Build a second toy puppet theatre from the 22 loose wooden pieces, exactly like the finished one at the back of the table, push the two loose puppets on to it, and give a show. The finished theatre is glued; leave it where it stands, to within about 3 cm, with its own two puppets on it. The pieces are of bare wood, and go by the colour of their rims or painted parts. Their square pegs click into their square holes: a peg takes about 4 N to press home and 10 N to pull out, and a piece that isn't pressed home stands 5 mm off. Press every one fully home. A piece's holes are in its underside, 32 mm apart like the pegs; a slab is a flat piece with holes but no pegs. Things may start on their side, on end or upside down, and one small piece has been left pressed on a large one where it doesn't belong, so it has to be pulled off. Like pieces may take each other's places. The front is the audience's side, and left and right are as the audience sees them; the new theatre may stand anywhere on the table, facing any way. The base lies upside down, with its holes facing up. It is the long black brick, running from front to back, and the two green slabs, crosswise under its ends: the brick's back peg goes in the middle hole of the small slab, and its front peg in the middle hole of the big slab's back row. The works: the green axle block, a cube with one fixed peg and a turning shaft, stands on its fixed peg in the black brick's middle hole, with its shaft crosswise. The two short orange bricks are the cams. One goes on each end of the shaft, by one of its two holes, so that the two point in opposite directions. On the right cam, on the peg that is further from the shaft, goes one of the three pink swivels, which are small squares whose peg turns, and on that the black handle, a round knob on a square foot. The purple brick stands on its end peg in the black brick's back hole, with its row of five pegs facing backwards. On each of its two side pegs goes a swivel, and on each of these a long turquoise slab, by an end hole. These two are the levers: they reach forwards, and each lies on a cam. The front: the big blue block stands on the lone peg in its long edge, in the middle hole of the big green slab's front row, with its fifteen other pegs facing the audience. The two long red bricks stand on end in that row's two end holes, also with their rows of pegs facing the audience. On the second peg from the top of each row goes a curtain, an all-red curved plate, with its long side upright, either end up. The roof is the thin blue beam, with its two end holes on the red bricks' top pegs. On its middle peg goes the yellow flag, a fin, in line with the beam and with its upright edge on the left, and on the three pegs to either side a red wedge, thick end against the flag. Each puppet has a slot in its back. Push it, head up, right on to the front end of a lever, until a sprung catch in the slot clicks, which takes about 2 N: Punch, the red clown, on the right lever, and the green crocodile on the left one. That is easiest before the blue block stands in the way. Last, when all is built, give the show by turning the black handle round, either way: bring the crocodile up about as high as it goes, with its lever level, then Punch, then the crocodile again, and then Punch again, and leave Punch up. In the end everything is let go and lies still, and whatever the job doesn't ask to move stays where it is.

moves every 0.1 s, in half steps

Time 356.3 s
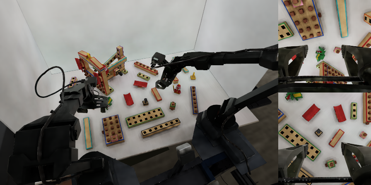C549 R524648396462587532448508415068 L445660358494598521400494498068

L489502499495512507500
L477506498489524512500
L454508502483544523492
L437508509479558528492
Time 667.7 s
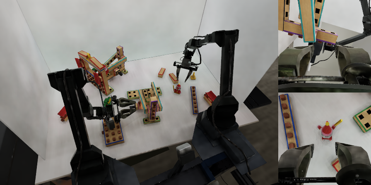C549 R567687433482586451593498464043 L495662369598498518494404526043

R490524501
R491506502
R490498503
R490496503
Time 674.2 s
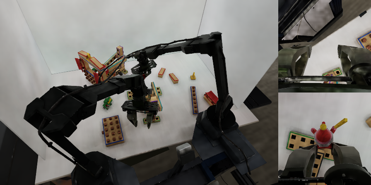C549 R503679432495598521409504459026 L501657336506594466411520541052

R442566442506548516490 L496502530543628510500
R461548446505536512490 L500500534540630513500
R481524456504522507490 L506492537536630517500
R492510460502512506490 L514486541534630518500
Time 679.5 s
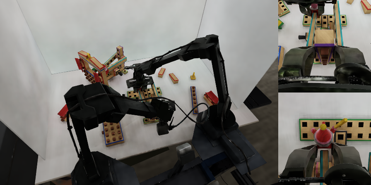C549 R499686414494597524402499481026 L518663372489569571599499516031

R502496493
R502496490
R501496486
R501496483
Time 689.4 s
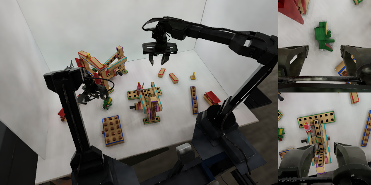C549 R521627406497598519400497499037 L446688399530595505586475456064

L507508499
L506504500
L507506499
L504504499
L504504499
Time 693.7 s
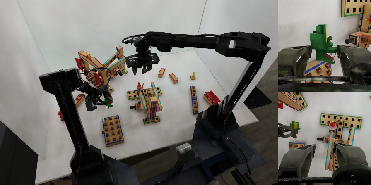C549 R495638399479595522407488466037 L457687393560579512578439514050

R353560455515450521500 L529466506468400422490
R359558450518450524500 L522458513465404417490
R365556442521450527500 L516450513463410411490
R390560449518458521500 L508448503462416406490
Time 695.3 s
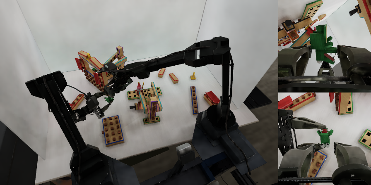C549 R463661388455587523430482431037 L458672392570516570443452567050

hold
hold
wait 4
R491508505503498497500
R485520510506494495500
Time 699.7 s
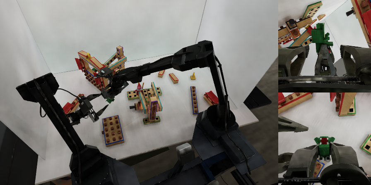C549 R459671393460588524430487430019 L451671386569515571443452567063

R555482585495524488490 L498476449519534526500
R569470607493530485490 L539472459532558541500
R586454624491536484490 L566472467547580555491
R595442629490540485490 L570474471556590562491
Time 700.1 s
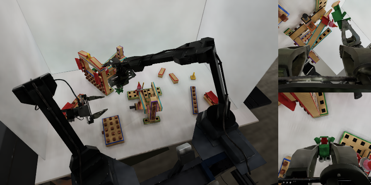C549 R472669411475593525417492445019 L458666377586522547482428567058

R607438624487540488490 L566476472560596564494
R613440616484538487490 L557480474565596563500
R622456598480534489490 L544482478568598560500
R627468586477534488490 L537484481568600558500
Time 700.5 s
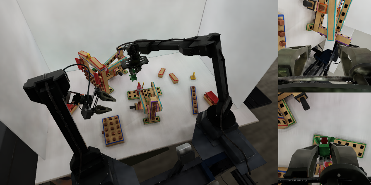C549 R493664431490598518406496467019 L469663370589545505543413525054

R625492559474528491490 L529480488570602553500
R620508539472524492490 L525478492570604551500
R592516490478516495490 L518472500570606545500
R570520450480510496490 L517470504569608543500
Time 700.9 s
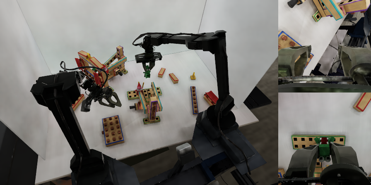C549 R512666438496600505402497481019 L474660366569569480560429463054

R535508430489500499490 L513464510568610539500
R515496432 L513462512567612538500
R506492455 L513460515564614535500
R502492472 L516458515560618533500
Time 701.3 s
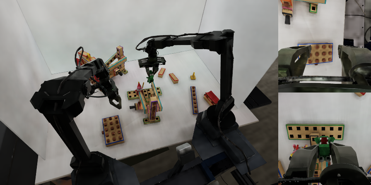C549 R516668428496600500402497482019 L476654364530592475517469406054

R504494486 L517458517555622530500
R502494490 L519458516549624529500
R501494492 L522462513543624529500
R501496492 L525466510538624528500
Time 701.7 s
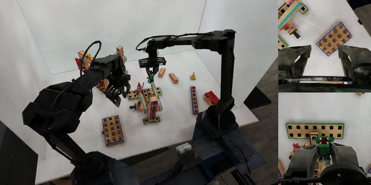C549 R517668428496600500402496482019 L478649363503599488454490412054

R500496494 L527474503529628531500
R499498496 L528480499522628531500
R499500496 L531486497515628532500
L533488495513628534500
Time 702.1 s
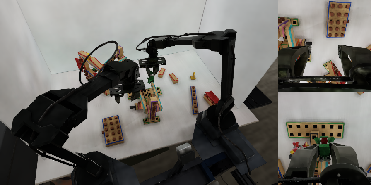C549 R517667427496600500402496481019 L482646362481598509403483480054

L539492496507628536500
L541492496504626539500
L546494495501624541500
L549492495500624540500
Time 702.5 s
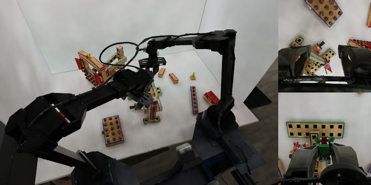C549 R517667427496600500402496481019 L488645360473592527425462554054

L554494496498622544500
L556494494497620545500
L560494493498618549500
L563496493496616551500
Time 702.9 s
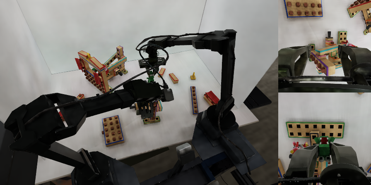C549 R517667427496600500402496481019 L497643358474586544495453588054

L566500494497614555500
L570502495499614557500
L572506498501612560500
L574510503503608558500
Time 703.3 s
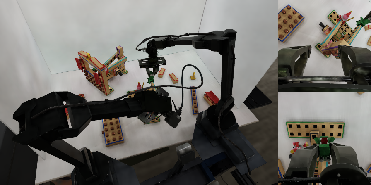C549 R517667427496600500402496481019 L506643357479579557561465571054

L571520512504598557500
L566528522506586553500
L552544542507564542500
L538558560506546529500
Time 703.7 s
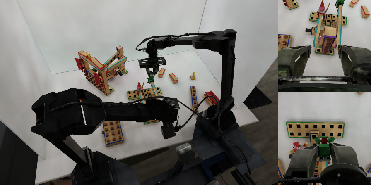C549 R517667427496600500402496481019 L518649361489572569597493524054

L518566569503526516500
L497568574501510507500
L493560559501504504500
L495550544501502504500
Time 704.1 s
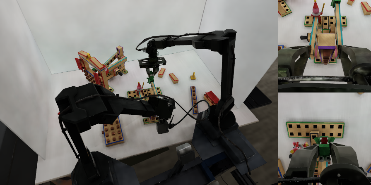C549 R517667427496600500402496481019 L516660372489570570599499517054

L502532524
L508514512
L511506506
L510504505
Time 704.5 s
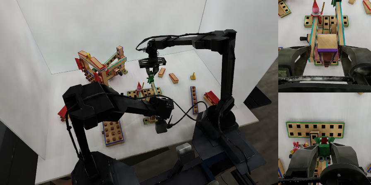C549 R517667427496600500402496481019 L516662373488570570599500516054

L510504505
L508502503
L508500503
L507498505
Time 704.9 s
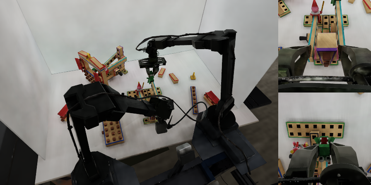C549 R517667427496600500402496481019 L516663373489570570599500516054

L507498505
L505496503
L504496502
hold
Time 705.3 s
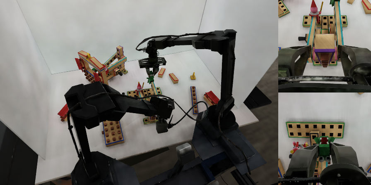C549 R517667427496600500402496481019 L517663374489570570599500516054

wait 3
R500498500499502498490
R500498500 L503500497
R499496498 L503500497500500500460
R499498498 L502500499501500502460
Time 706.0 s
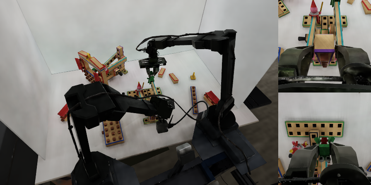C549 R517667426497600499402497482019 L517663374489570570599499516036

R497496497 L502500499501500502460
R499498496 L502500499500500500470
R499498496 L502502499500500500470
R499498496 L502500499500502500470
R499498496
R497498497
hold
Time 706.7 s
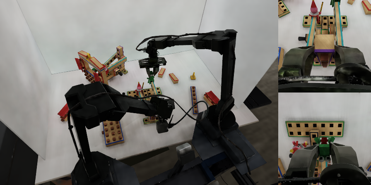C549 R517667426497600500402497482019 L517663374489570570599499516031

hold
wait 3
R502500496
R502500493
R499500493
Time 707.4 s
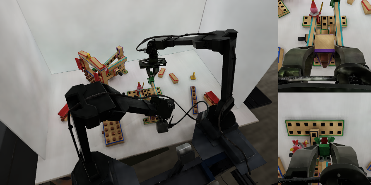C549 R517667425497600499402497482019 L517663374489570571599499516031

R499500493
R499500493
R500500494
R503500492
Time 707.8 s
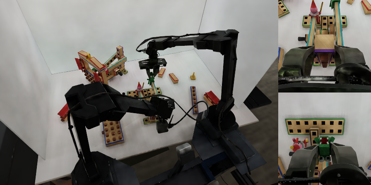C549 R517667424497600499402497482019 L517663374489570571599499516031

R502500487
R500502484
R498502483
R497502484
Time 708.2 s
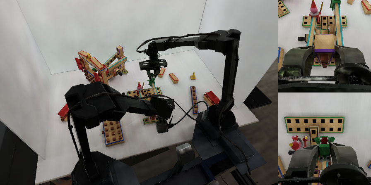C549 R518667422497600500402497483019 L517663374489570571599499516031

R498502483
R499500480
R500502479
R499502480
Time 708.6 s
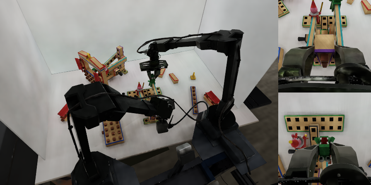C549 R518667420497600501402497483019 L517663374489570571599499516031

R499504477496496498490
R498504476
R497504481
R497504481
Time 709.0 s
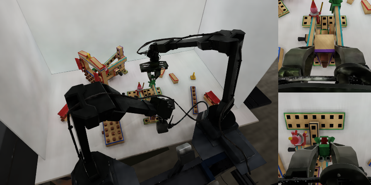C549 R518667418497600500402497482019 L517663374489570571599499516031

R497506479496498498490
R496508480495496497490
R494506481495496497490
R497504487496496498490
R498504491
R498504494497498500490
R497504500
R498500507500500500490
R498500507
R498502507
R497502505
R497502505
R497502505
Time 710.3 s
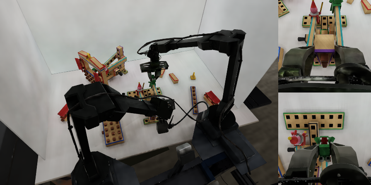C549 R519667418497600500402497482019 L518663373489570570599499516031

R497502505
R500502506
R500504503
R500504503
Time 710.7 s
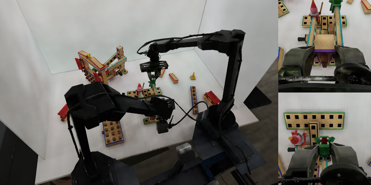C549 R519666418497600500402497482019 L518663374489570570599499516031

R500502503
hold
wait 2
R501500502500500500514 L500500500500498500514
R502498499502500499514 L501500502500500500513
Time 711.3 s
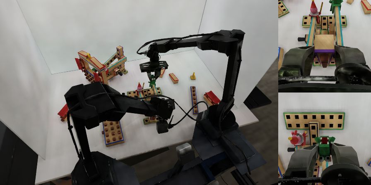C549 R519667418497600500402497482026 L518663374489570571599499516037

R502498499502500499511 L501500502500500500511
hold
hold
hold
hold
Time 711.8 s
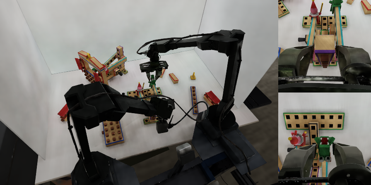C549 R519667418498600500402498481032 L517663374489570571599499516043

hold
R505482496499500498500 L501486483501500502500
R508462493496500498500 L505472466501500504500
R508442493497500497500 L509456452
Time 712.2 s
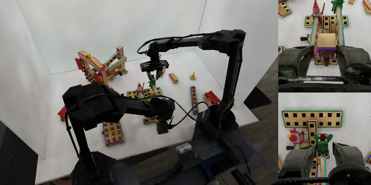C549 R520664417500600498402499482032 L517661371487570570599501517043

R506430498499500498500 L511448446
R501412502 L503440445500494497500
R497398505 L496436443499490493500
R494410508503502503500 L468444456496464477486
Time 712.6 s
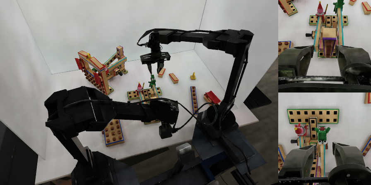C549 R520650417500600498402500482032 L516651362485571569598499522040

R492426509505502506500 L442454473493440461486
R494456508504502505500 L418476494493416448486
R495476507504500505500 L406492507494402441492
R497488505 L403508510494396441500
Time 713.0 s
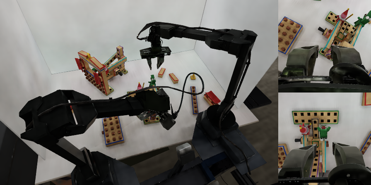C549 R519644418499600499402499482032 L503647361476579556570474566023

R498490504 L403520504496396446500
R498492504 L411530498497394447500
R497492503 L417536492498392449500
R497492503 L427542489497388450500
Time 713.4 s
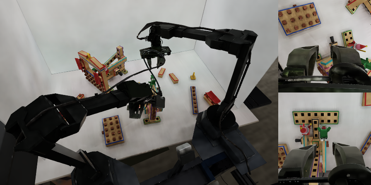C549 R519644418498600500402498482032 L487651362473588538502461592023

R498492504 L433546486496386453500
R498494501 L444552485498384454500
L450556485498384457500
L460560487496382459500
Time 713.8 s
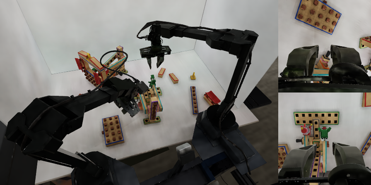C549 R519643418498600500402498482032 L476659360479596519431472566023

L463564487493382461500
L467570492493382464500
L469572495494382466500
L479578497495398473500
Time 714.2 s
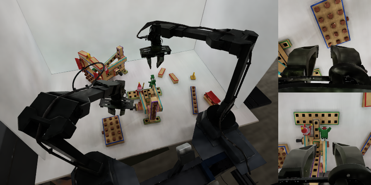C549 R519643418498600500402498482032 L471670359492600506400492502023

L483584496495416478500
L493580485491452489500
L498572476489480496500
L499546477492494499500
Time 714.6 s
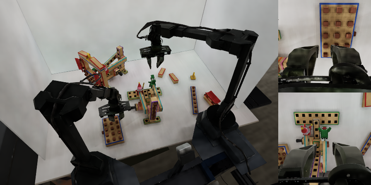C549 R519643418498600500402498482032 L469682359498600501403498474023

L500524484
L498512486
L500508487
L500506487
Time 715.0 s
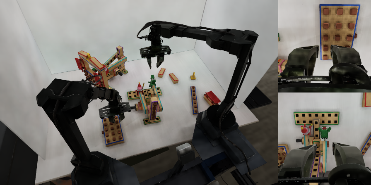C549 R519643418498600500402498482032 L469684358498600500404498474023

L498506489
L499506490
L500504494
hold
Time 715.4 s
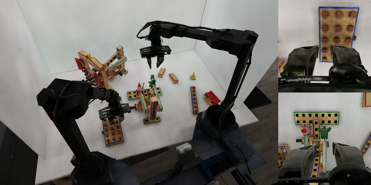C549 R519643418498600500402498482032 L469685357498600499404498473023

hold
hold
L500516503502504499500
L501532507504506499500
L500544506
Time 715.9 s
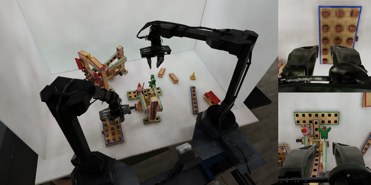C549 R519643418498600500402498482032 L469688357499600500403499474023

L500550503
L499548496498502501500
L498544491494502502500
L498526494
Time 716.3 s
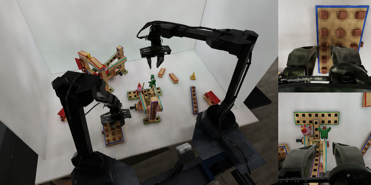C549 R519643418498600500402498482032 L469696356498600498403498475023

L497510497
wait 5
L501500504
hold
hold
hold
hold
L500500500500500500477
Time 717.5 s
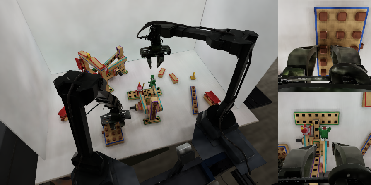C549 R519643418498600500402498482032 L469697356498600498403497475018

L500498497500500500477
L500498497500500500487
L499500498500500500488
L499500498500500500487
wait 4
L497480490496500501490
L496462480491500502490
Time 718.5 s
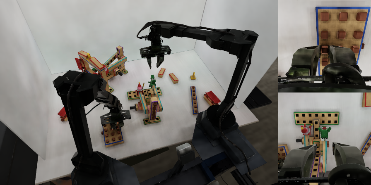C549 R519643418498600500402498482032 L469696354497600496403496475013

L497422481489500499490
L501392489493502495490
R502502499 L525368513500506476490
R502500499 L545356537506506461490
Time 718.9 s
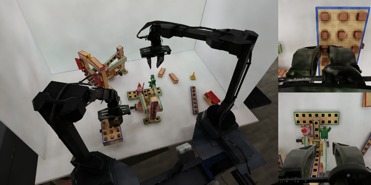C549 R519642418497600500402498482032 L471679351505599489403502477013

R491496484488496505500 L559352550514510449490
R480494470477490510500 L565352555518514445490
R454486453459480522527 L566352552525518444490
R435480440446476533527 L565350547530520445490
